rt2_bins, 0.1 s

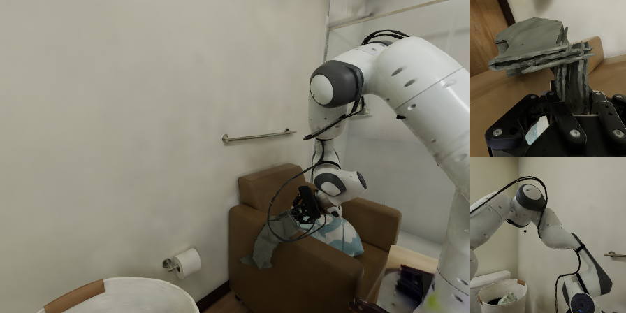R 495 -298 -27, 73 -1 -69, 63 -41 67, 36. Camera 131 530 458, 64 -73 -24, -75 -66 1

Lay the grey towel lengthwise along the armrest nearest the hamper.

0 133 133 143 125 132 131 255
